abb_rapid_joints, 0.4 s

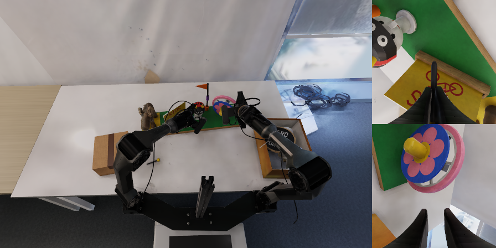R joints 28 80 -63 -33 41 -50, 367 -193 242, 71 -5 -70, 70 14 70, 17. L joints -47 104 -78 36 49 59, 375 62 150, 58 6 -81, -69 57 -45, 5. Camera -196 46 966, 55 1 -84, 0 -100 -1
T_ROB_R: MoveAbsJ [28.3,80.1,-62.5,-33.3,41.1,-50.2], vmax, fine, tool0;
T_ROB_R: g_MoveTo 16.8;
T_ROB_L: MoveAbsJ [-46.8,104.5,-77.6,36.2,48.8,58.8], vmax, fine, tool0;
T_ROB_L: g_MoveTo 4.9;

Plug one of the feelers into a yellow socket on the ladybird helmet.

T_ROB_R: MoveAbsJ [15.9,65.1,-53.1,-12.1,40.1,-42.6], vmax, fine, tool0;
T_ROB_R: g_MoveTo 17.3;
T_ROB_L: MoveAbsJ [-52.1,111.1,-84.6,69.2,54.0,55.4], vmax, fine, tool0;
T_ROB_L: g_MoveTo 0.0;
